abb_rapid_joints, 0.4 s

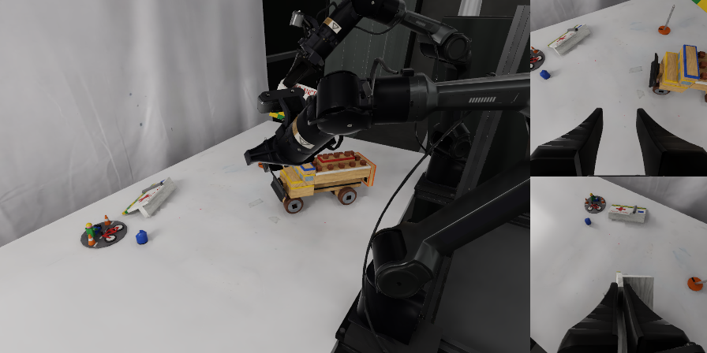R joints 49 106 -117 -5 67 18, 334 56 344, 51 42 -75, 54 -84 -10, 5. L joints 24 53 -40 -43 58 67, 240 254 240, 64 -36 -68, -49 -87 1, 35. Camera -47 715 497, 50 -73 -47, -83 -56 0
T_ROB_R: MoveAbsJ [49.3,106.1,-117.3,-5.0,66.9,18.3], vmax, fine, tool0;
T_ROB_R: g_MoveTo 5.0;
T_ROB_L: MoveAbsJ [23.6,53.3,-39.6,-43.4,58.0,66.6], vmax, fine, tool0;
T_ROB_L: g_MoveTo 35.0;

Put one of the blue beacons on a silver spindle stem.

T_ROB_R: MoveAbsJ [54.5,102.3,-108.1,-4.2,67.3,17.4], vmax, fine, tool0;
T_ROB_R: g_MoveTo 0.0;
T_ROB_L: MoveAbsJ [23.6,53.1,-39.5,-43.4,58.2,66.5], vmax, fine, tool0;
T_ROB_L: g_MoveTo 35.8;
